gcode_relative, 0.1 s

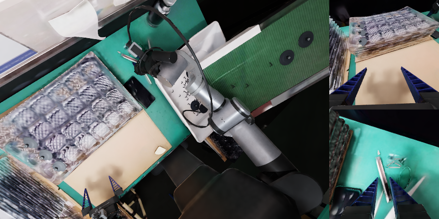R 579 -160 21, 43 15 -89, 34 -94 1, 34. L 238 323 94, 79 -20 -58, -26 -97 -1, 103. Camera 540 26 753, -32 -21 -93, -54 -76 36

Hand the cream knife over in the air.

T1 G91 G1 X0.1 Y-0.2 Z-1.9 A0.0 B0.0 C0.0 S33.9
